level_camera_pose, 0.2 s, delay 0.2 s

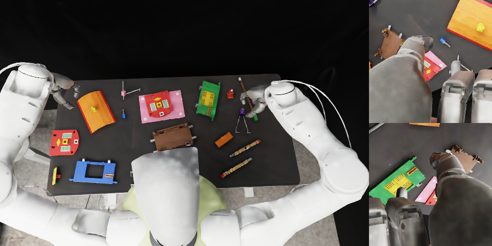R 280 989 415, -12 97 -22, 11 -20 -97, 54, tips -47 -60 203, -43 -123 202, -20 -74 103, 1 -77 96, 20 -84 87. L -423 897 405, -3 96 -28, -4 28 96, 41, tips -47 69 201, -46 120 202, -20 74 102, 0 76 96, 18 82 86. Camera 1217, 1 94 33, 100 -1 0
R570747354488597478511480403054t500500500i500500500m500500500r500500500l500500500 L394724351497596472496528596041t500500500i500500500m500500500r500500500l500500500

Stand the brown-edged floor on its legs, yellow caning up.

R565752353484596479512481403059t500501500i500499500 L394724351497596472496528596040
